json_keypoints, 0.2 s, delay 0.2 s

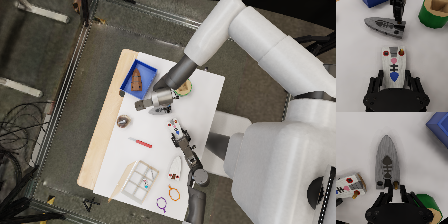R 363 -146 65, -2 -1 -100, 46 -89 0, 17. L 266 -17 48, 52 -58 -63, -74 -67 1, 49. Camera 325 -62 927, 2 -6 -100, -97 -25 -1
{"right": {"points": [365.6, -144.5, 184.6, 354.4, -129.6, 64.6, 371.2, -162.2, 64.6]}, "left": {"points": [203.5, 52.3, 123.6, 240.3, -40.4, 48.6, 291.1, 5.6, 48.0]}}

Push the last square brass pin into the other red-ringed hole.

{"right": {"points": [365.0, -144.4, 170.4, 354.2, -130.4, 50.5, 370.0, -161.2, 50.5]}, "left": {"points": [203.4, 52.2, 123.6, 255.2, -26.8, 48.4, 276.1, -7.9, 48.2]}}
